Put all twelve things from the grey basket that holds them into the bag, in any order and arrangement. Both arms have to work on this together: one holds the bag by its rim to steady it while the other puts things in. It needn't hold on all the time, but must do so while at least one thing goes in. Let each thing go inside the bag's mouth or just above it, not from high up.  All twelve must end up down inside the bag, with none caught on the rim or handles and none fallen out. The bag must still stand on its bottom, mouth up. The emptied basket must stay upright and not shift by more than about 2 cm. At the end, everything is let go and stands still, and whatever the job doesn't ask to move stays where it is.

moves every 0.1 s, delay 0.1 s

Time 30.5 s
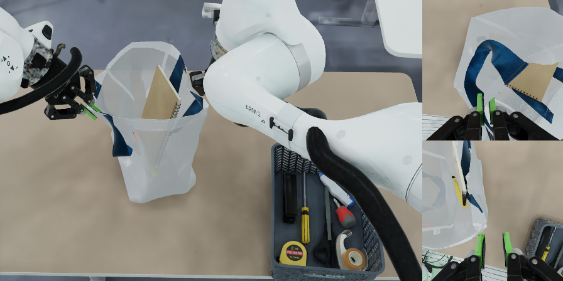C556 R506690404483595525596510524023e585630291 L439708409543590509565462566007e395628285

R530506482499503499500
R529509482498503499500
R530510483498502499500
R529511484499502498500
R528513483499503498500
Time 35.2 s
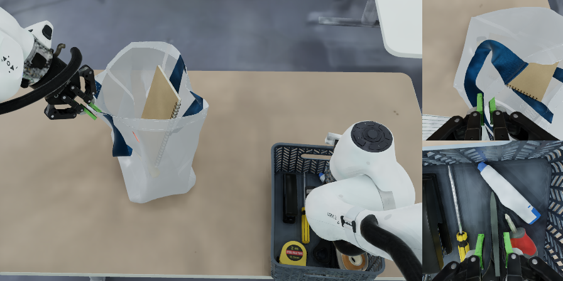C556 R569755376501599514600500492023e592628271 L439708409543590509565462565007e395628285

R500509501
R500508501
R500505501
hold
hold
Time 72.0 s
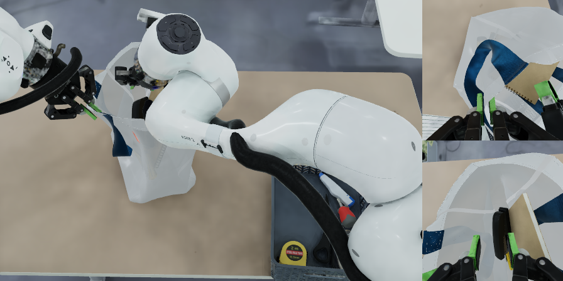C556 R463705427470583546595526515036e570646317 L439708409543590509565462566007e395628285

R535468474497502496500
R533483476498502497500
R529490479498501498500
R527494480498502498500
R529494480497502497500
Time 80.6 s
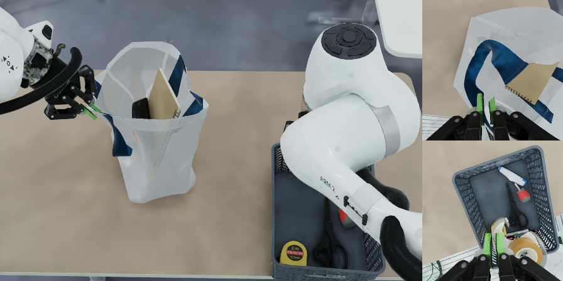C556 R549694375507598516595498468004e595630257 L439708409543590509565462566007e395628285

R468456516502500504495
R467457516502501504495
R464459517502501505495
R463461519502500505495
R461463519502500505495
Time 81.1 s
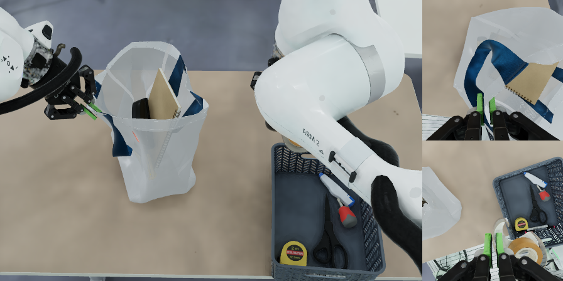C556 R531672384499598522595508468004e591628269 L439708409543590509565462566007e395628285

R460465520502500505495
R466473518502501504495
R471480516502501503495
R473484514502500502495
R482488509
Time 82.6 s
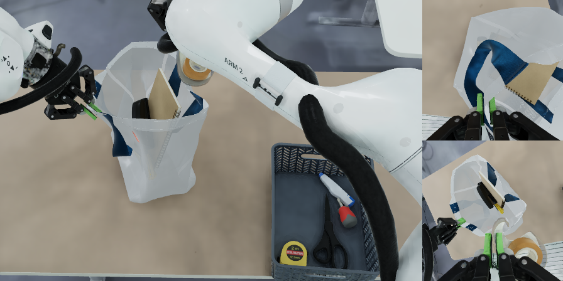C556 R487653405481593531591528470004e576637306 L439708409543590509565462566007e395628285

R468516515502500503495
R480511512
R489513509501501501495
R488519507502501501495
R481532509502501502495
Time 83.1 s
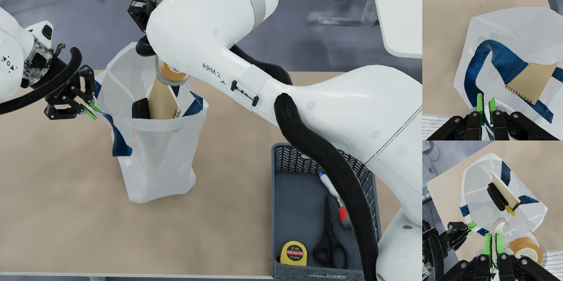C556 R476660410478592533590532470004e572640310 L439708409543590509565462566007e395628285

R488522508
R494520505
R495525503501500501495
R492537504
R496525504
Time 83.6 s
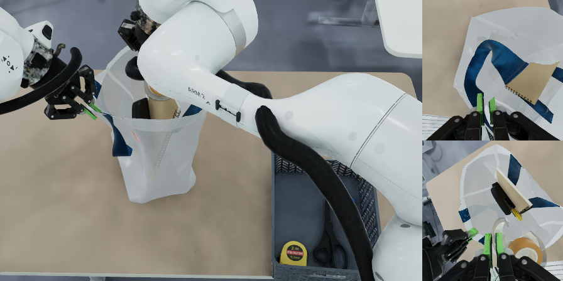C556 R470675413476591534589535470004e572641311 L439708409543590509565462566007e395628285

R499520501501500501495
R499525500
R499537500
R499526501
R501516500
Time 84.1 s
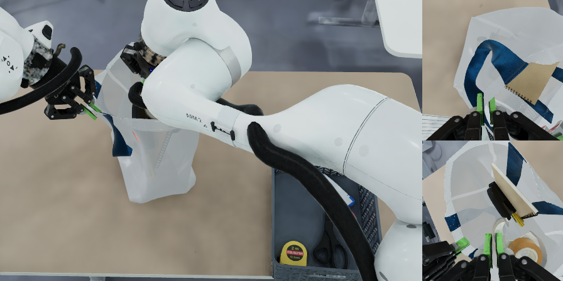C556 R469690414475590535589536471004e573640310 L439708409543590509565462566007e395628285

R502515500
R502518500501501501495
R501515501
R501510500
R501507500
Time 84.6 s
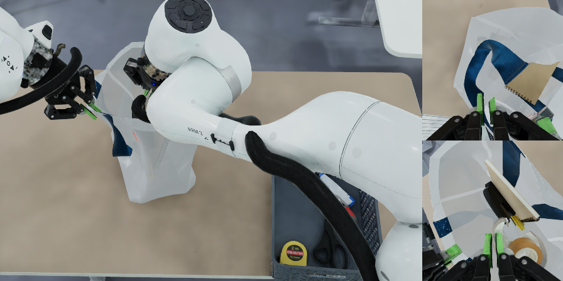C556 R469698414474590536588537471004e573640310 L439708409543590509565462566007e395628285

R501507500
R501508501
R501507501
R501506501
R500505501
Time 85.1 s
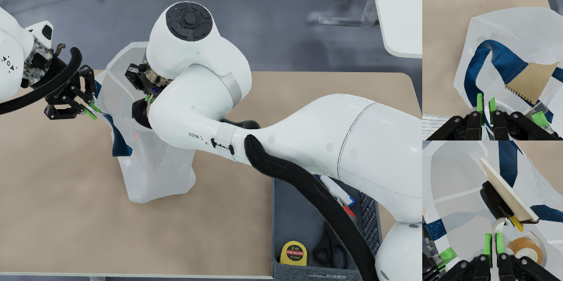C556 R469702414474590536588537471004e574640310 L439708409543590509565462566007e395628285

R500503501
hold
hold
hold
R500498500500500500535
R500498500500500500535
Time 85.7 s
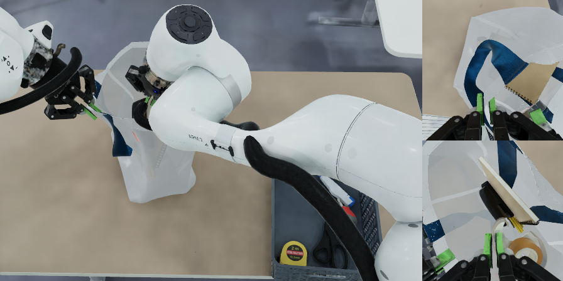C556 R469703414474590536588537471005e574639310 L439708409543590509565462566007e395628285

R508481496499499498534
R515465492498498497525
R525466485497497496517
R530484482497496497508
R531498483498497497500
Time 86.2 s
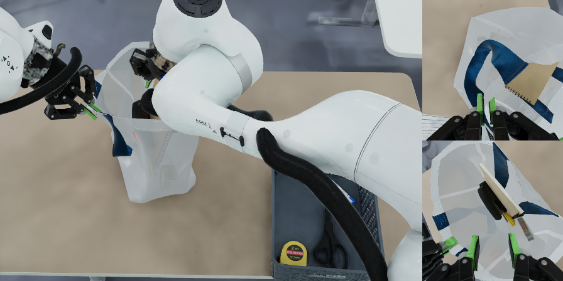C556 R476691410477591533590533473039e576637305 L439708409543590509565462566007e395628285

R521497489
R520496487498498498500
R526501485497497498500
R535500483498497498500
R523498486
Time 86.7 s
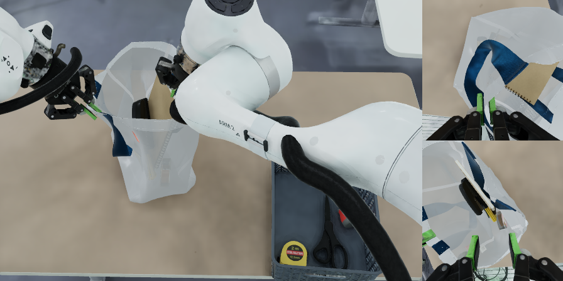C556 R490690404479593530593528475040e582632296 L439708409543590509565462566007e395628285

R520502485498498498500
R525506487498497497500
R535504483498497497500
R522501485
R520505486498498498500
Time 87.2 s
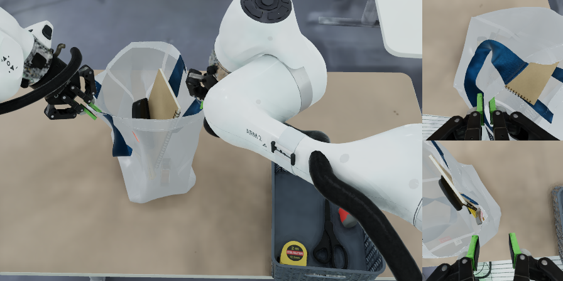C556 R503690397482594528595524478040e587629284 L439708409543590509565462566007e395628285

R525509487498498497500
R534509483498497497500
R522504485
R520508486498498498500
R524512488498498497500
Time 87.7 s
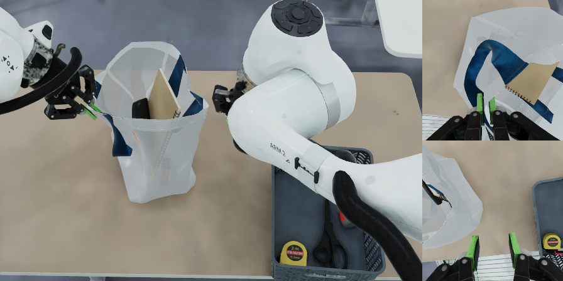C556 R516693391486596525596519481040e590628274 L439708409543590509565462566007e395628285

R532514484498497497500
R520507487499498498500
R518510487498498498500
R523514487498497497500
R532517484498497496500
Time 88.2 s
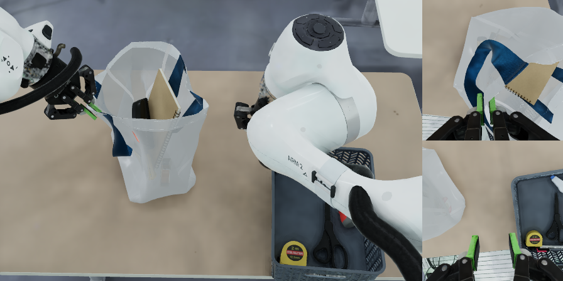C556 R527699385490597521598514484040e593628267 L439708409543590509565462566007e395628285

R521510488
R518512490499498498500
R523517489499497497500
R530520485499497496500
R518512489
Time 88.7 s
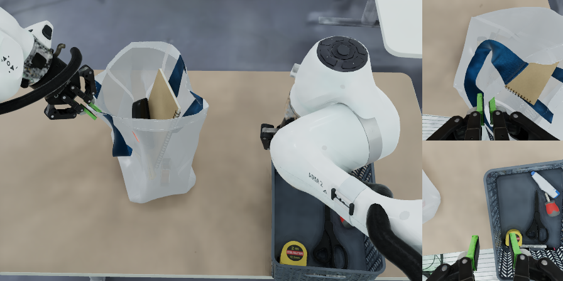C556 R541706379495598519599508488040e595629261 L439708409543590509565462566007e395628285

R517513490499498498500
R521519490498497497500
R528524486498497496500
R518514491
R516516492500498498500
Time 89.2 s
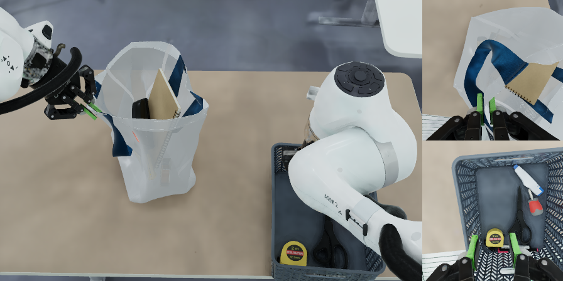C556 R551715373499599516600502492040e597630255 L439708409543590509565462566007e395628285

R519522491499498497500
R524529489499498497500
R515518493
R512519494500498498500
R513525494499498497500
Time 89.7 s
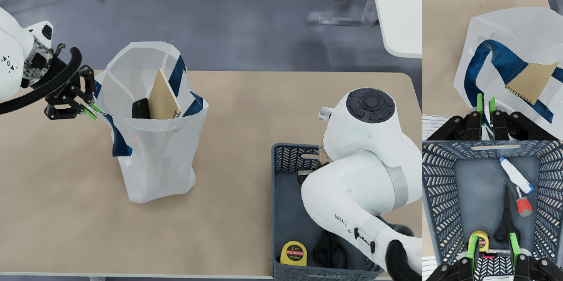C556 R560725369502599515600498495040e598631252 L439708409543590509565462566007e395628285

R516533493499498497500
R512522497
R507517498
R504516499500499499500
R504520499
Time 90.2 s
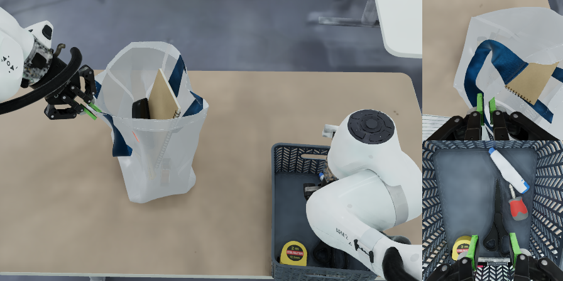C556 R565737367505599514600495497040e598631253 L439708409543590509565462566007e395628285

R503516500
R503511500500500499500
R502509499
R502509500
R502508500
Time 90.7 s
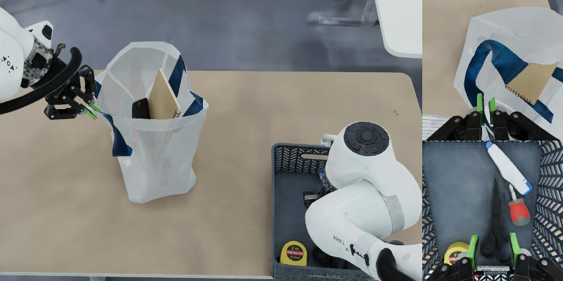C556 R566743367506599514600494498040e597630255 L439708409543590509565462566007e395628285

R502508500500499499500
R502508500
R501506500
R501503500
hold
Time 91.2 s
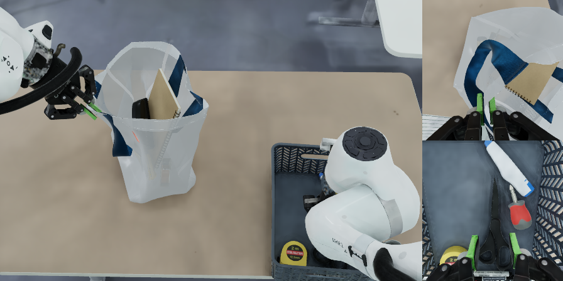C556 R567746367507599514600493499040e596630258 L439708409543590509565462566007e395628285

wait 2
R503512500500501499500
R504520501
R503524502500501500500
R501511502
R501507501
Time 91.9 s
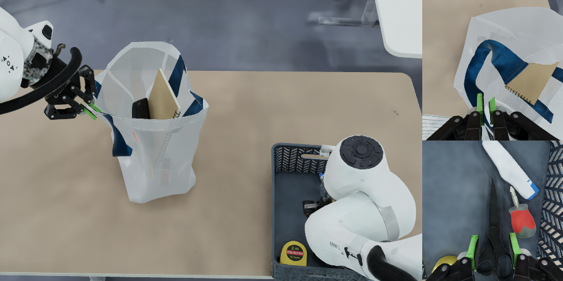C556 R568753367507599514600493498040e595629262 L439708409543590509565462566007e395628285

R500508500
R501512500
R501510501
R501507501
R500507500
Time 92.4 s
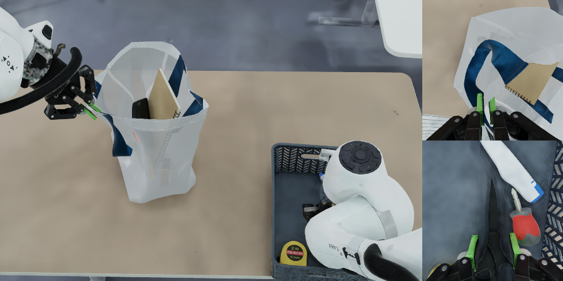C556 R569757367507599514600493498040e594628266 L439708409543590509565462566007e395628285

R500508500
R501508500
R501504500
hold
hold
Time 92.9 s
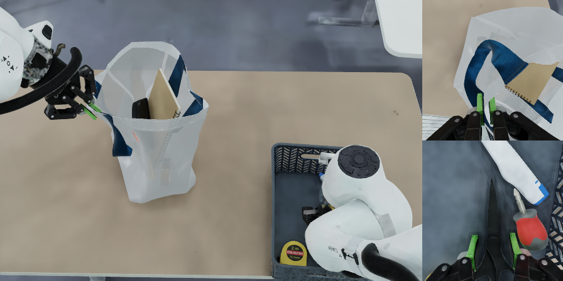C556 R569760367507599514600493498040e593628268 L439708409543590509565462566007e395628285

hold
R500500500500501500460
R500500501500501500460
R500500501500500500463
R500500500500500500472
